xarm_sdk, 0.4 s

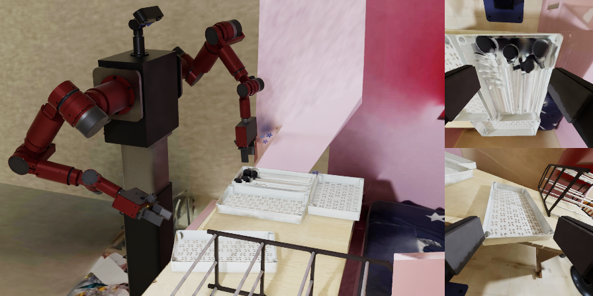R 287 -426 104, 93 0 -36, 11 -95 28, 78. L 391 156 119, 8 1 -100, 0 100 1, 78. Camera 938 -1681 851, -32 88 -34, 94 34 0
right.set_servo_cartesian([287.3, -426.5, 104.4, 142.0, -62.8, 41.5])
right.set_gripper_position(846)
left.set_servo_cartesian([390.7, 156.1, 119.2, 179.7, 4.7, -179.9])
left.set_gripper_position(850)

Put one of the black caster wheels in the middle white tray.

left.set_servo_cartesian([393.9, 143.4, 89.6, 180.2, 1.1, -166.8])
left.set_gripper_position(845)
